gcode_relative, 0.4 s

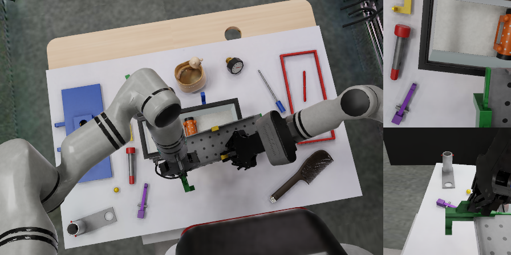R 224 -61 145, -11 69 -71, 99 16 1, 10. L 204 48 149, -30 -5 -95, 16 -99 0, 7. Camera 155 35 984, 18 -3 -98, -17 -98 0

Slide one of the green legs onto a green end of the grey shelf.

T1 G91 G1 X0.7 Y-0.4 Z-0.4 A0.0 B0.0 C0.0 S0.0
T2 G91 G1 X7.3 Y1.4 Z-0.5 A-0.3 B-0.7 C-0.5 S0.0
